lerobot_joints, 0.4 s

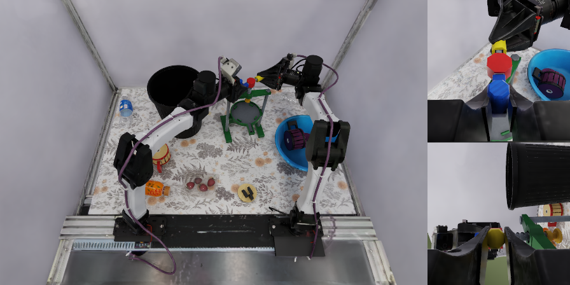R joints -4 120 100 15 -71 86, 507 -166 324, 39 92 -3, -2 -2 -100, 21. L joints -38 111 97 10 16 -1, 448 -95 327, 60 -80 -6, -80 -60 3, 16. Camera -177 8 961, 51 1 -86, 1 -100 -1
{"right_j1.pos": -3.9, "right_j2.pos": 119.7, "right_j3.pos": 99.9, "right_j4.pos": 14.7, "right_j5.pos": -70.5, "right_j6.pos": 86.3, "right_grip.pos": 24, "left_j1.pos": -37.8, "left_j2.pos": 110.9, "left_j3.pos": 97.1, "left_j4.pos": 9.7, "left_j5.pos": 15.9, "left_j6.pos": -1.2, "left_grip.pos": 18}

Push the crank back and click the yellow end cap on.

{"right_j1.pos": -2.8, "right_j2.pos": 118.6, "right_j3.pos": 97.2, "right_j4.pos": 17.5, "right_j5.pos": -69.6, "right_j6.pos": 86.2, "right_grip.pos": 0, "left_j1.pos": -38.2, "left_j2.pos": 111.7, "left_j3.pos": 97.3, "left_j4.pos": 11.8, "left_j5.pos": 14.5, "left_j6.pos": -1.4, "left_grip.pos": 0}
